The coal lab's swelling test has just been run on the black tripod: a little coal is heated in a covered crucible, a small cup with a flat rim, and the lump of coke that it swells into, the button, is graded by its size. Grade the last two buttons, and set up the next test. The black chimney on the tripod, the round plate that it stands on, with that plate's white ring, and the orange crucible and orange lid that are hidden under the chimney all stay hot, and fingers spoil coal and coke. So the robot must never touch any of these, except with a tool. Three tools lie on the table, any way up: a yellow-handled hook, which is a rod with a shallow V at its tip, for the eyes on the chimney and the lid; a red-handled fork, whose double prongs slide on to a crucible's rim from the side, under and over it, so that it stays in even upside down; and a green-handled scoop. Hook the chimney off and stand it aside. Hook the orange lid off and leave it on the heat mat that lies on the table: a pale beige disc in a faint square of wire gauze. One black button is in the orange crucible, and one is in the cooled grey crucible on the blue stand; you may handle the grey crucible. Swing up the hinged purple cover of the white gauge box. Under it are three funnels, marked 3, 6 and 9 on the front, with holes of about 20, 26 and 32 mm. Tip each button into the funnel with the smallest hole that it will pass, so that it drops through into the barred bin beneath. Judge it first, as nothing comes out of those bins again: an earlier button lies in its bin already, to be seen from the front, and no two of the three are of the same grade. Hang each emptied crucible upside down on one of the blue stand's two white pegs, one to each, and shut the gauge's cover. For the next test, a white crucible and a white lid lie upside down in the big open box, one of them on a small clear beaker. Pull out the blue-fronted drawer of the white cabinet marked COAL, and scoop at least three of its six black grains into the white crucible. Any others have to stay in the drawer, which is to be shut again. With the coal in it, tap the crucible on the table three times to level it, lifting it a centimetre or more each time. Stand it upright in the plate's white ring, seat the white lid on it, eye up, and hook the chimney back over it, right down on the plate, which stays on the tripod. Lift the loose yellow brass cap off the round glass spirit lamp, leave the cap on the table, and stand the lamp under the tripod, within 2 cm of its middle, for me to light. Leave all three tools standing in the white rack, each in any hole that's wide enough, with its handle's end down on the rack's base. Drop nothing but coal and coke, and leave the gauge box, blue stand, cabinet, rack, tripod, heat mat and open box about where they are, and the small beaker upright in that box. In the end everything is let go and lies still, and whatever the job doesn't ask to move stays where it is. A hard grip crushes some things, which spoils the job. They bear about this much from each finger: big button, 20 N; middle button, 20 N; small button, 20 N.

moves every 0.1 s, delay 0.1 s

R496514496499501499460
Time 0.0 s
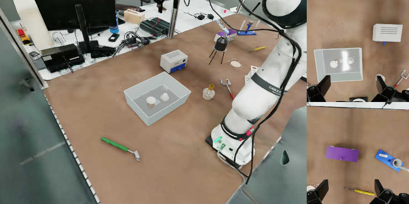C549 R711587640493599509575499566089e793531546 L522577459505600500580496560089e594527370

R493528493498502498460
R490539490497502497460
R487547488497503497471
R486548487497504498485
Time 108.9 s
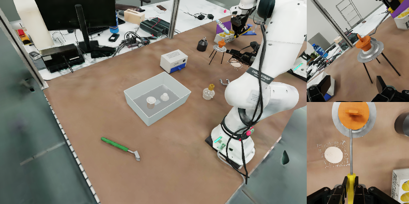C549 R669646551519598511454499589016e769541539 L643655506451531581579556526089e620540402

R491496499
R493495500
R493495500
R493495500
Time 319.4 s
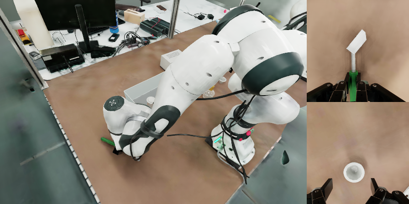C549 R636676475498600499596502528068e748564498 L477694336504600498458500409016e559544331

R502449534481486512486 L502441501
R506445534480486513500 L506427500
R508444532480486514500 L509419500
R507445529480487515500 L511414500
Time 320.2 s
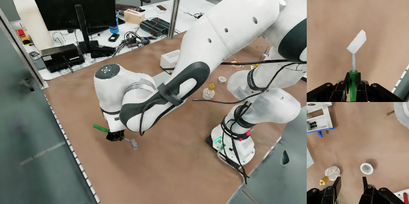C549 R632645495474587457581544539045e759545519 L475658335502600495459496409016e576531343

R501462518489496514500 L510495507503502497490
R500461518489497515500 L510500507504502497490
R500463517489498514500 L509499506504501497490
R499460520490499515500 L508498506504501497490
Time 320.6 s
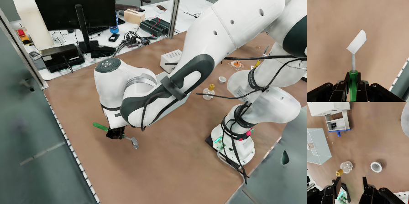C549 R630635501464578448574557535045e763542524 L475657335502600495459496409016e578530344

R499458521490500516500 L508498506504501498490
R499461518491500515500 L507498507504502498490
R499460518491501516500 L507498507504502498490
R498459519492502517500 L507498507504502498490
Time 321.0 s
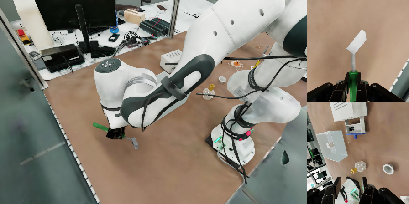C549 R627623509451564441563573527045e768539528 L475657335502600495459496409016e578530344

R499463516493501515500 L507498507504502498490
R499463516495502516500 L507498507504501498490
R498464515495503516500 L506498505503501498490
R498467513496504516500 L505497503
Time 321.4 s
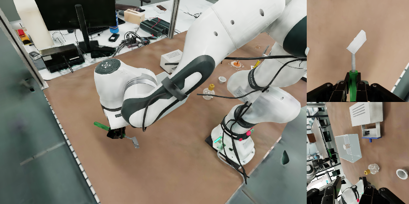C549 R625613514440553439553583520045e771537530 L476657336503600497459498409016e578530344

R501476510498503511500 L504497502
R502481508499502509500 L503497502
R501482507499502509500 L503497502
R500483507499502509500 L503497502
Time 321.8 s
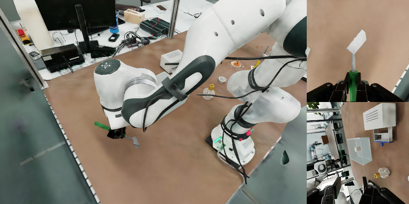C549 R623606517433543440544589515045e773536531 L476657336503600497458499409016e578530344

R501485507499502508500 L503497502
R502487506499502507500 L503497502
R502487505500502506500 L503497501
R503488504500502506500 L502497500
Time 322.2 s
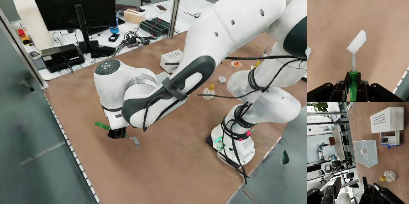C549 R622603519429537441538592512045e774536531 L477657336504600498458500409016e578530344

R502488504500502506500 L501497500
R503489504500502505500 L501497500
R504492503500501504500 L501497500
R504494502 L501497500
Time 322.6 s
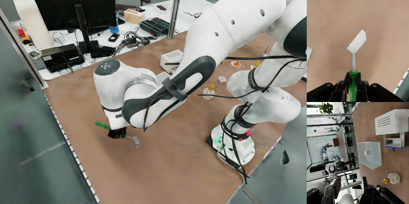C549 R621600521426533442534594511045e775535531 L477657336504600499458500409016e578530344

R504496501 L501497499
R505497500 L501497499
R505497500 L501497499
R505497500 L501497499
R505496500 L501497499
R504496500 L501497499
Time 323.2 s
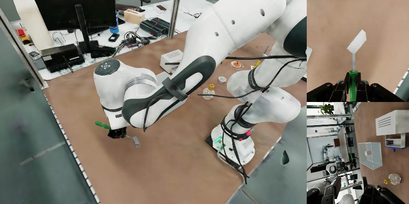C549 R621600521426533442533594511045e775535531 L477657336504600499458500409016e578530344

R504496500 L501498500
R504497500
R503497500
R503498500
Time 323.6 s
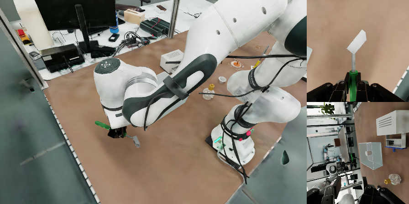C549 R621599521426533442533594511045e775535531 L477656336504600498458500409016e579530344

R503498500
R503498500
R503498500
R503497500
R503498501
R502498501
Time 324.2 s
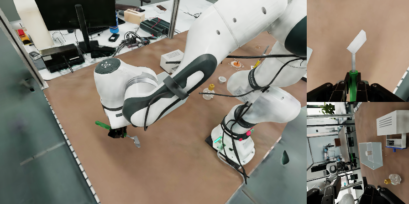C549 R622599521425532442532594511045e775535532 L477657336504600498458500409017e579530345

R502499500
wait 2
L499500501e499500500
L498498504501502500490e500500500
L498496508502503500490e501499501
L497493513503506500490e502499503
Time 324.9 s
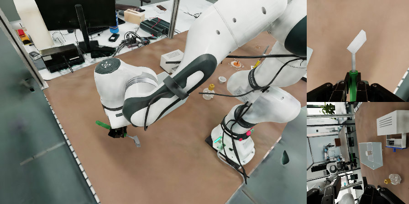C549 R622599521425532442532594511045e776535531 L477657337504600499457501410017e579530345

L497489518503508500490e504498505
L497485523504510500490e506497507
L497481529505512500490e507496508
L498478535506515501490e508496509
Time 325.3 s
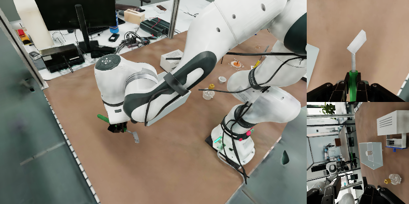C549 R622599521425532442532594511045e776534531 L477655343504600503450504413017e579529346

L498476539507517501490e509496510
L499474543508519501490e509496512
L501473547508521501490e509496513
L502472553509523501490e509496514
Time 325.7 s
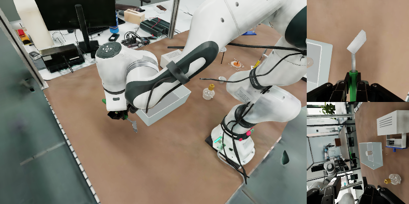C549 R622599521425532442532594511045e776534531 L477648359504599511433511426017e583528350

L504471558510525502490e510496515
L506470562511527502490e510497517
L509469566511529503490e510497518
L513469571512530503490e510497519
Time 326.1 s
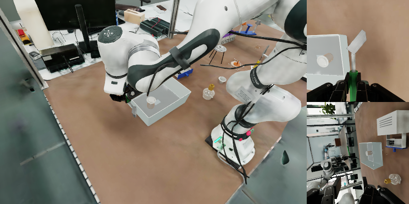C549 R622599521425532442532594511045e776534531 L479642376506598520418516445017e585527355

L517470577513532504490e511498521
L521471580514533504490e510499523
L525473582515535504490e510500525
L529475582516536505490e509501527
